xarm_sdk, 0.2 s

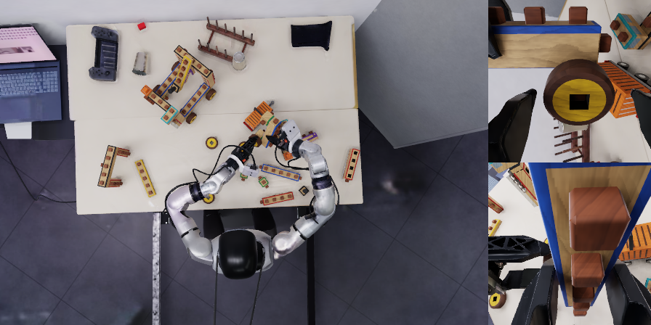R 390 -135 246, 49 70 -52, 62 -70 -36, 31. L 367 -70 194, 61 -70 -37, -35 18 -92, 71. Camera 240 -24 1505, 5 -1 -100, -9 -100 0
right.set_servo_cartesian([389.9, -134.9, 246.1, -144.8, -50.9, 12.8])
right.set_gripper_position(320)
left.set_servo_cartesian([366.5, -70.2, 193.9, -112.0, -7.4, -135.7])
left.set_gripper_position(733)

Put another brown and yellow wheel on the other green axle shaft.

right.set_servo_cartesian([389.1, -132.9, 245.5, -144.9, -50.7, 12.4])
right.set_gripper_position(0)
left.set_servo_cartesian([358.0, -58.9, 200.3, -111.7, -7.1, -135.4])
left.set_gripper_position(743)
